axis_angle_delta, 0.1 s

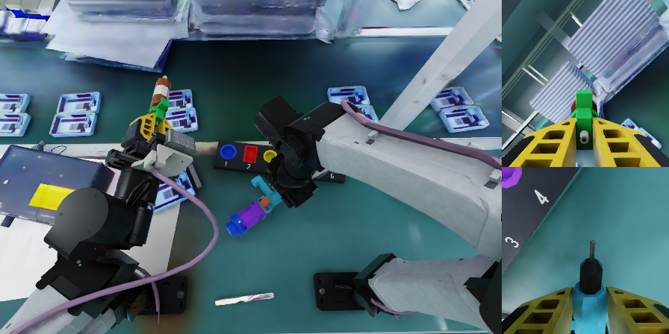R 197 -71 64, -3 10 -99, -81 -59 -4, 26. L 261 151 245, 99 -13 8, -3 -70 -71, 11. Camera 22 2 590, 41 -1 -91, -2 -100 0

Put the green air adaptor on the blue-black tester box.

right position: -0.4 -0.6 -1.3; rotation: -0.66 -0.25 -0.71 6.9; gripper: 0.7
left position: 0.0 0.0 0.6; rotation: -0.44 -0.90 0.01 0.8; gripper: 0.0
